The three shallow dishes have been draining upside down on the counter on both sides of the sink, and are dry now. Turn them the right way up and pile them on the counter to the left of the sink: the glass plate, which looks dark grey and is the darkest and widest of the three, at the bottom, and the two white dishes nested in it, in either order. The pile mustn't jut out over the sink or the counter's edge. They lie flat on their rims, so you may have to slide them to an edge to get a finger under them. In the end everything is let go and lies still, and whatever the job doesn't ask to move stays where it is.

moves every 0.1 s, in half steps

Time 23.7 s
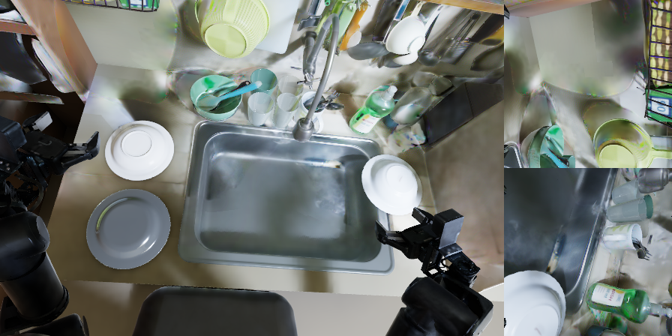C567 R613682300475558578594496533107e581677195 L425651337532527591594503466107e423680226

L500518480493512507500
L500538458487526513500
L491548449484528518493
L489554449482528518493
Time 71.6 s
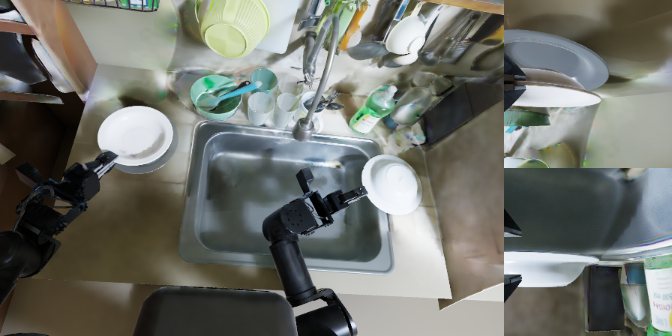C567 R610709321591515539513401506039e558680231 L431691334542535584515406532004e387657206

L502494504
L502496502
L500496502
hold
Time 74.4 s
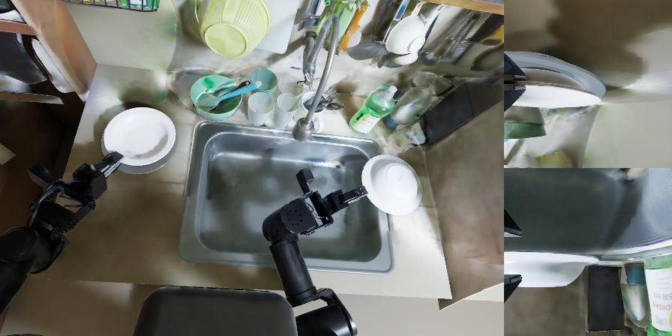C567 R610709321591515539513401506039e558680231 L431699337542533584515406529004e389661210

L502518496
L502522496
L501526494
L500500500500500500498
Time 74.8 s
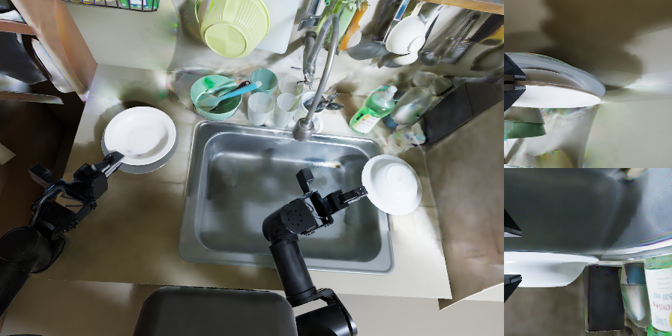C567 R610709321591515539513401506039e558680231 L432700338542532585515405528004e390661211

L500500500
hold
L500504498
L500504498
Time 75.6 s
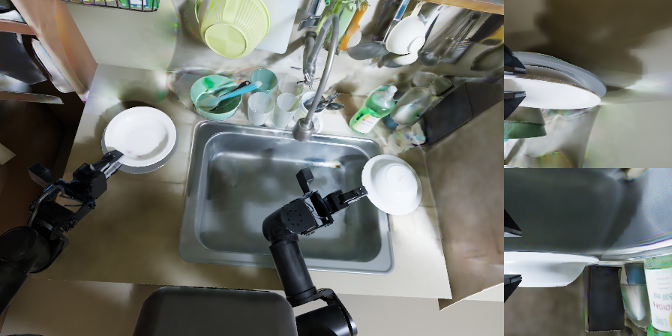C567 R610709321591515539513401506039e558680231 L431699337542533584515406530018e389660210

L485496473
L487498471
L487490469498500500505
L485486467498500500505
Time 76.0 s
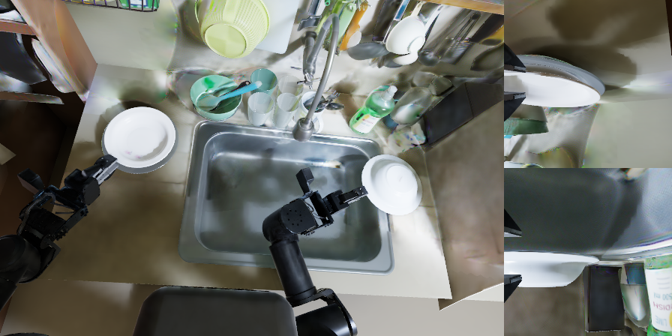C567 R610709321591515539513401506039e558680231 L428696332542533585515406529021e387657205

L480472458498500500510
L477462450496500500507
L477458448496502502515
L477456450496502502512
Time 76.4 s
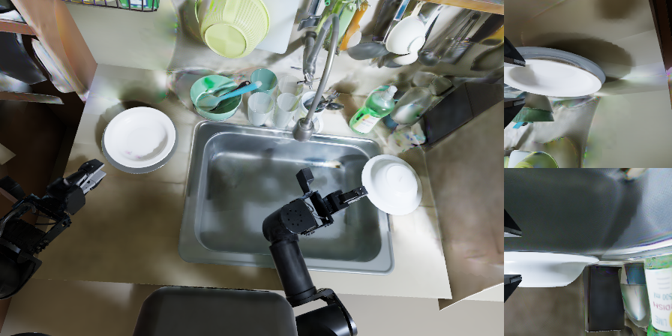C567 R610709321591515539513401506039e558680231 L424687323543533584515406529035e385651195

L468454437496500500508e509470431
L460454422e520468416
L463470431
L473482452
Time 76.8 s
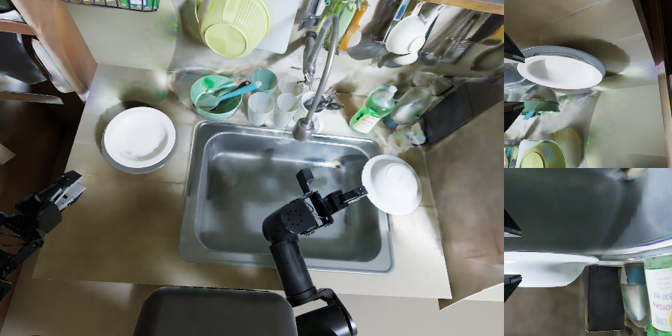C567 R610709321591515539513401506039e558680231 L418679312543533584515406529040e387646183

L482490466
L487492473
L490494477
L495498486
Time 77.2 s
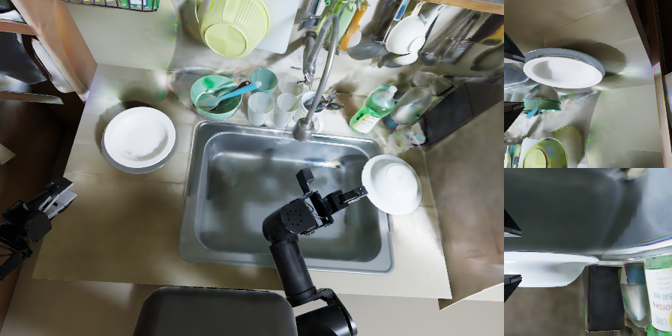C567 R610709321591515539513401506039e558680231 L415676306543533584515406530040e388643178

L495502488
L497500486
L494500484
L495498486
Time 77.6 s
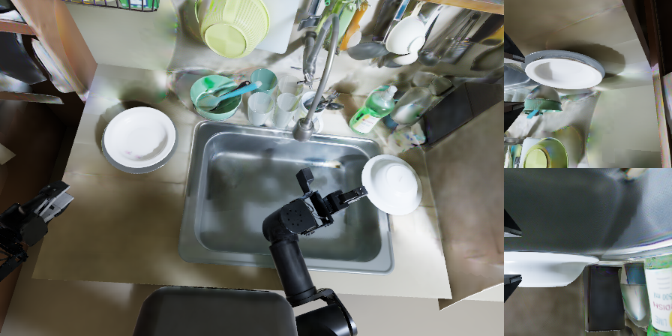C567 R610709321591515539513401506039e558680231 L414675304542534584515406530040e389642176

L495498486
L497500486
L499502492
L500502496
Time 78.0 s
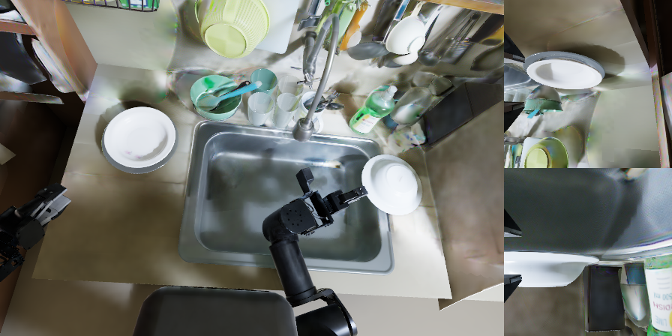C567 R610709321591515539513401506039e558680231 L413675302542534584515406530040e390641175

hold
L502502498
L502504498
L502504498
L500504498
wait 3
R508500501
R517502504
R525504508
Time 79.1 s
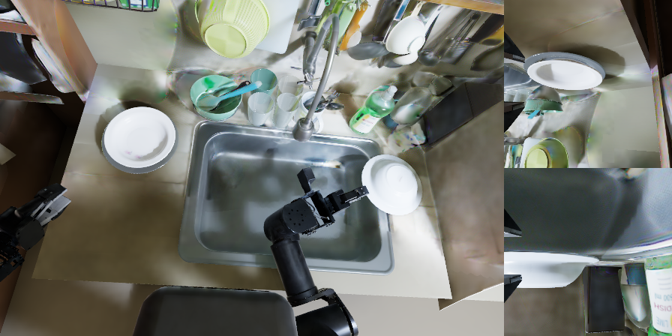C567 R612709322591515539514401506039e559680231 L413675302543534584515406531040e390641175

R527504507
R525502506
R525502506
R523502506
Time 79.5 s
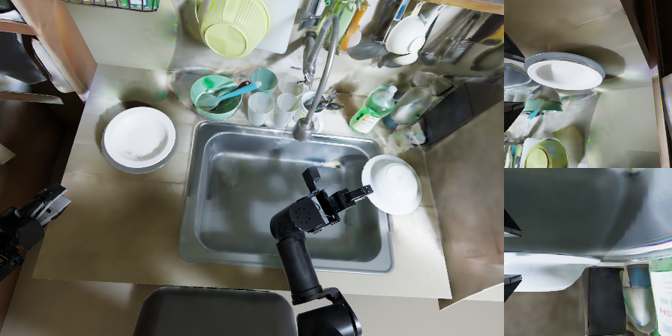C567 R615710323591515539514401506039e560680232 L413675302543534584515406531040e390641175

R523500506
R519500506
R517500506
R510500503500500498461
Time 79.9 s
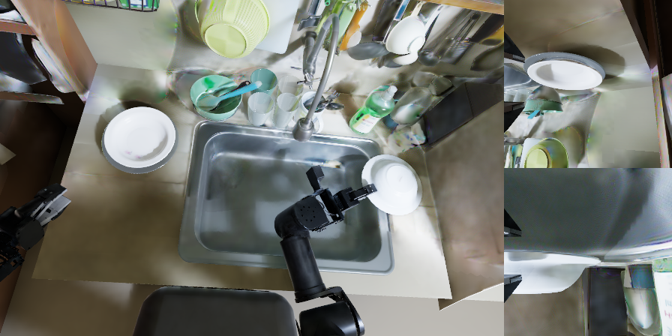C567 R619710324591515539514401506039e562679233 L413675302543534584515406531040e390641175

R506500501500500498461
R504502500500500500473
R502504500500500502488e512500499
R502504500500500502488
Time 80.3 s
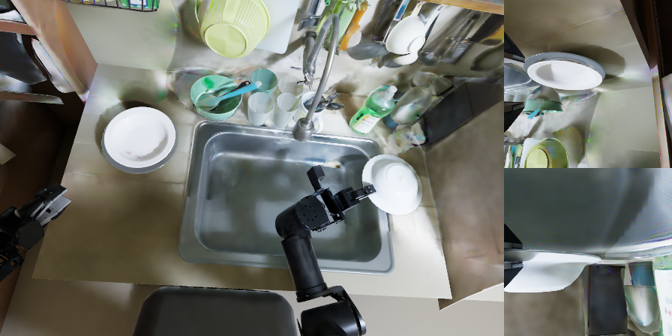C567 R619710324591513539512401505013e563679233 L413675302543534584515406531040e390641175

R502502500498500500488
R497476494503498492490
R493448491506496483490
R486426481508492481489
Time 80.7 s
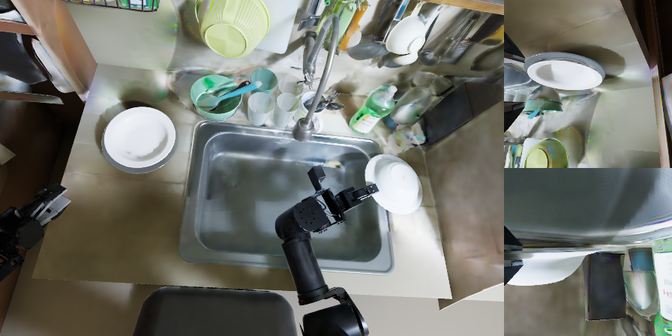C567 R619703323591506541506400503008e565680231 L413675302543534584515406531040e390641175

R483424476509486485492
R478420466509482485495
R476416458507478485500
R483446476503486490500e529500451
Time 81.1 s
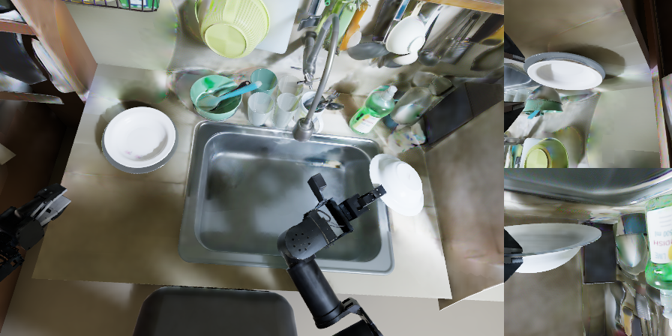C567 R615687317586496551497400498003e575680221 L413675302543534584515406531040e390641175

R493482493501494494500e498504476
R498506496
R500498496
R500494498
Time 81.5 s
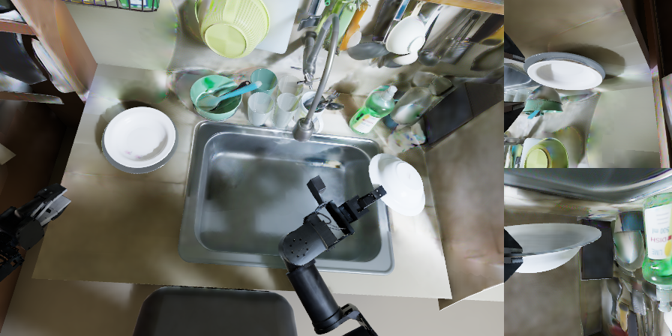C567 R614687316585496552496400498003e575680218 L413675302543534584515406531040e390641175

R500494500
R500494500
hold
hold
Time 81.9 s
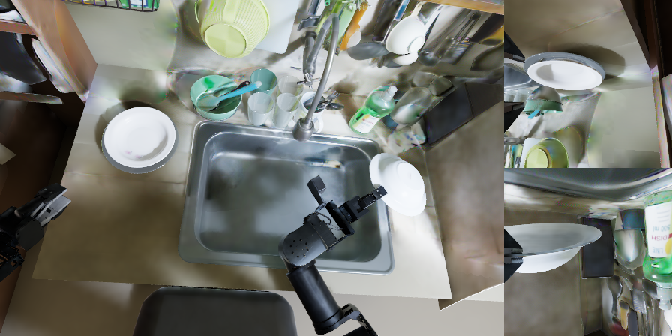C567 R614686316585495552496400498003e575680218 L413675302543534584515406531040e390641175

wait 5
R500502500500498502498e502500496
R496504502498492502498e510498483
R492508505496482500498e521496466
R484510506494472501498e531494447
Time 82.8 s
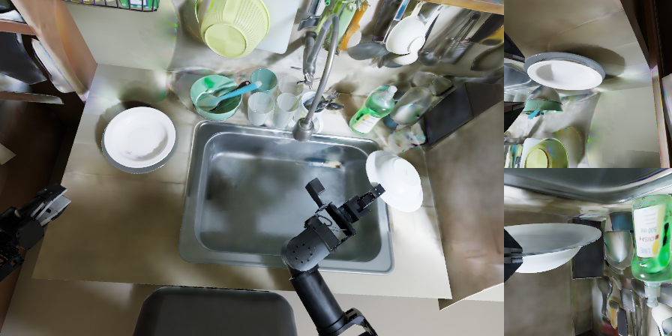C567 R613686318581496558496400498003e577680215 L413675302543534584515406531040e390641175

R474510503492464501498e537488432
R458510498490458503498e544480421
R439508492488452503498e549472413
R416502484486444503498e553462410
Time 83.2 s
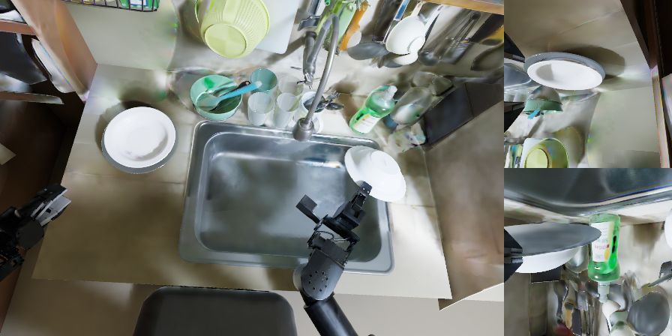C567 R601687319555502583498400503003e587675199 L413675302543534584515406531040e390641175

R393498475484440504498e557450410
R371494461484436504498e556442414
R352488447484432506498e554434422
R340482430484432506498e553430430
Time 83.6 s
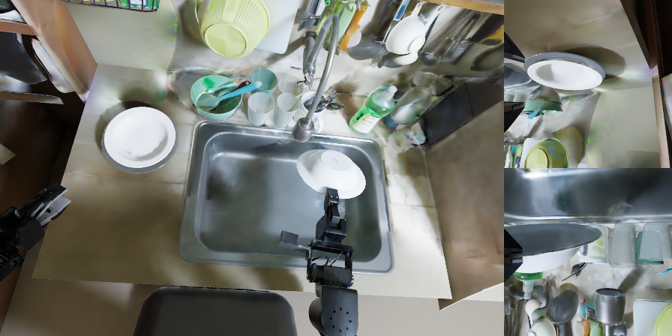C567 R572684312510511599497401512003e598664184 L413675302543534584515406531040e390641175

R337474416485434508498e551428443
R340470406485438510498e546430455
R351464400487442509498e541434466
R369462401489448509498e534442475
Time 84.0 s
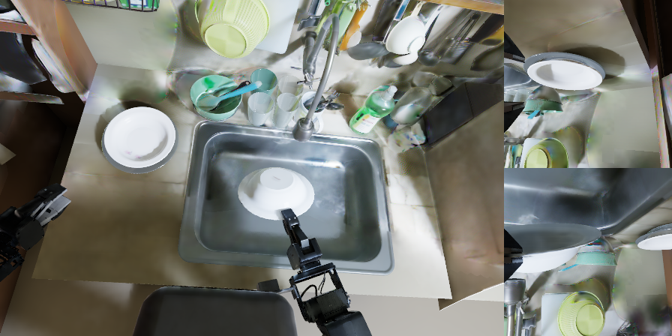C567 R540676294466519592496402518003e607651176 L413675302543534584515406531040e390641175

R395464412489458507498e526450481
R425472431491468507498e519464488
R455482456496480504498e511478493
R484494482498494502498e506490497
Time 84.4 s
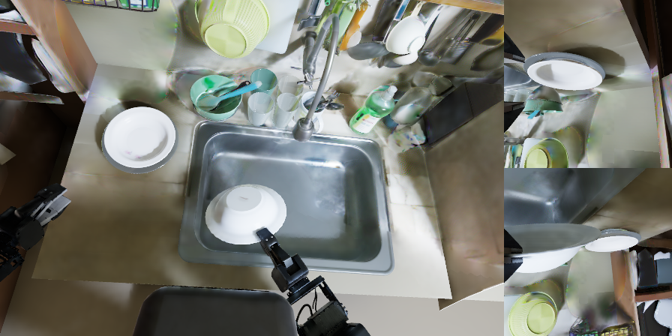C567 R526672282449521583496403522003e610645173 L413675302543534584515406531040e390641175

R495498494
hold
hold
hold
hold
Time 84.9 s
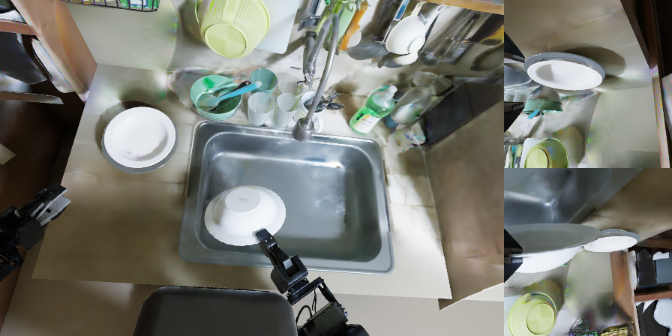C567 R526672282448521583496403522003e610644173 L413675302543534584515406531040e390641175

hold
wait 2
R500500500484506524498
R500500500471510547498
R504496502460518564498
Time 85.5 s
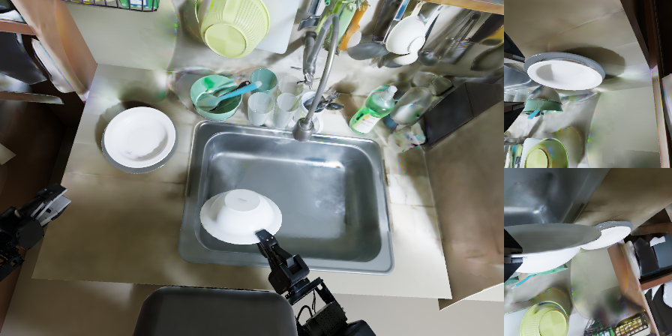C567 R526672282448522582521410537003e609645171 L413675302543534584515406531040e390641175

R502498502451520577498
R502496502450522583498
R504496504450524581498e430520447
R506496503450524581498e416524442
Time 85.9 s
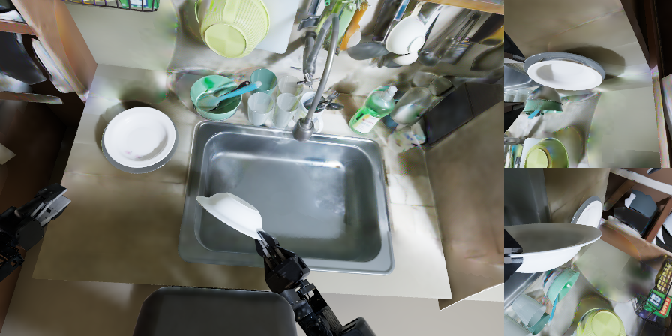C567 R525672281447522582571458557003e598648163 L413675302543534584515406531040e390641175

R506494503450524583498
R507496505450524581498
R507496505450524581498
R506494503457520571498
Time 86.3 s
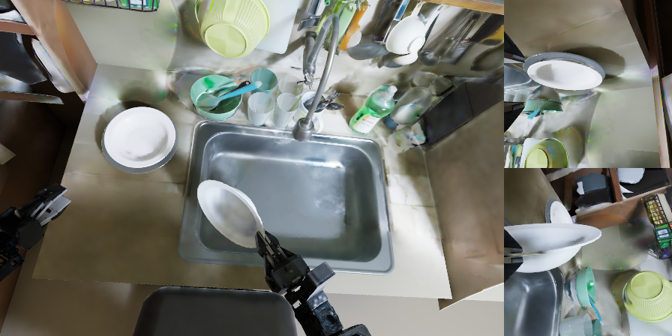C567 R525672281447522582584528547003e581652155 L413675302543534584515406531040e390641175

R507494505466518558498
R507494505483510530498e486504497
R507494505497504506498e513500505
hold
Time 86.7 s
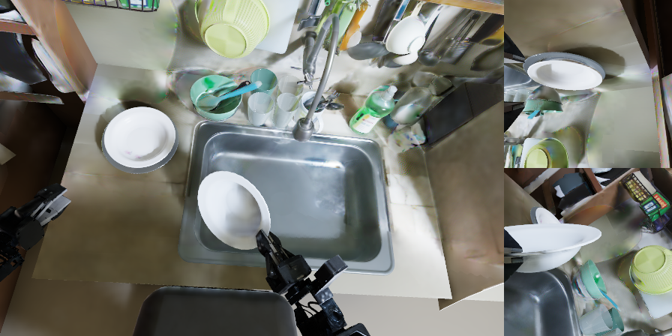C567 R526672282448522583579548537003e576653154 L413675302543534584515406531040e390641175

hold
hold
hold
R498498502502500504498e498502502
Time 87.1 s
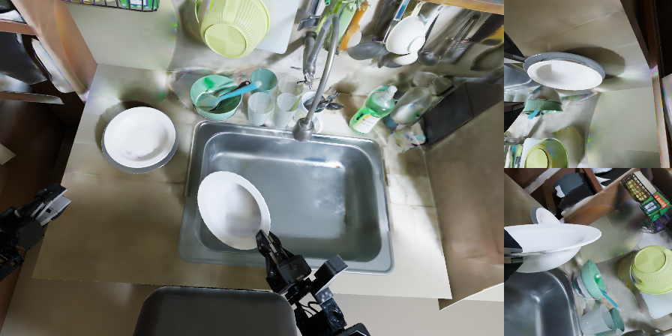C567 R526672282448521583579548538003e576654155 L413675302543534584515406531040e390641175

R491498509501500510498e497512508
R480502518500500516498e496526521
R471498531500500522498e495540535
R462494542499500530498e495550547
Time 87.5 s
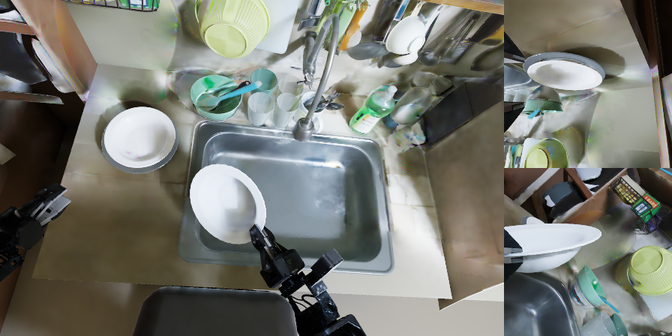C567 R522672286445515582572559537003e575659159 L413675302543534584515406531040e390641175

R453490551497498534498e494558561
R441490556496496539498e493562573
R432486563494494541498e493564587
R422486566492490541498e494562599
